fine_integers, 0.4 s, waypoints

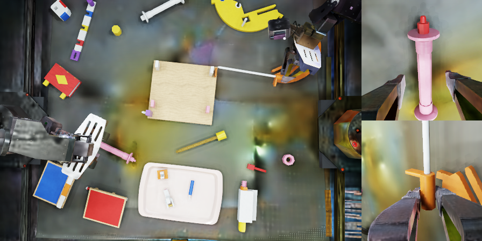R 149 -271 48, -56 33 -76, 78 -9 -62, 14. L -43 215 53, 0 0 -100, 91 -42 0, 39. Camera -6 -4 846, 4 1 -100, 1 -100 -1
14873,-27135,4812,-19066,-15519,3234,1355,-4292,21540,5335,-26449,-16912,23,3873

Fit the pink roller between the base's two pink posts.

14864,-27119,4794,-19062,-15524,3242,0,-4111,21454,1866,-26456,-16908,31,3946
